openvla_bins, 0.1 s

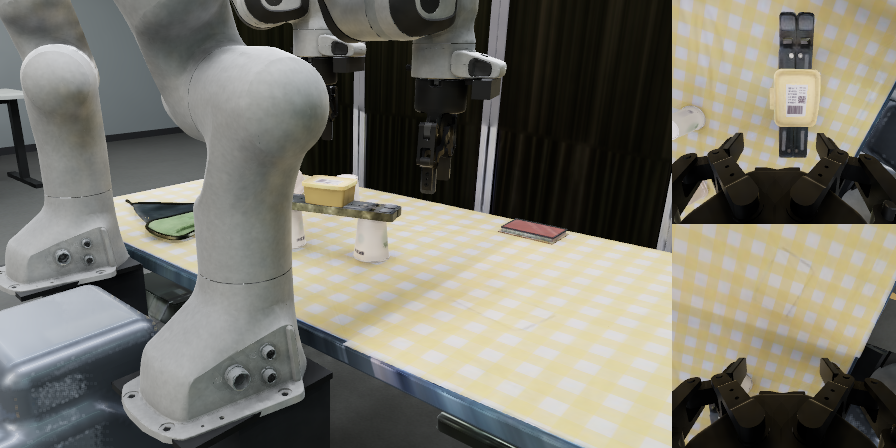R 153 -64 862, 0 95 31, -40 28 -87, 85. L -36 -162 1089, -1 95 31, -40 28 -87, 85. Camera 392, 0 -95 -31

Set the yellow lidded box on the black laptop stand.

done
